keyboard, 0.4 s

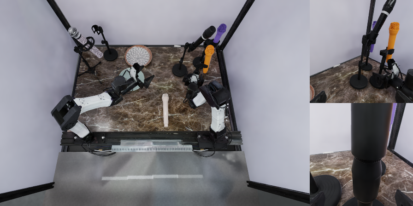R 287 948 578, 25 8 96, 97 -1 -25, 93. L -36 762 480, 76 -2 65, 64 -12 -76, 92. Camera 1034, 1 94 35, 100 -1 0

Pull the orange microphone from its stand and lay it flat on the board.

R> r1 w1 L> d1 r1 s1
